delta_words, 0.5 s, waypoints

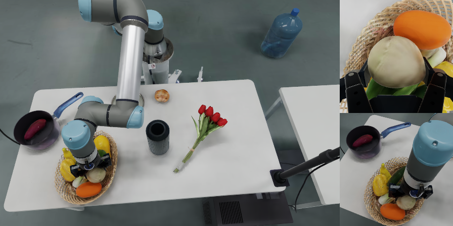R -287 866 194, -7 99 -15, -92 -12 -38, 72. Camera 960, 1 88 48, 100 -1 0

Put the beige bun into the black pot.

R up 88 near 1 tipaway 0 close 40
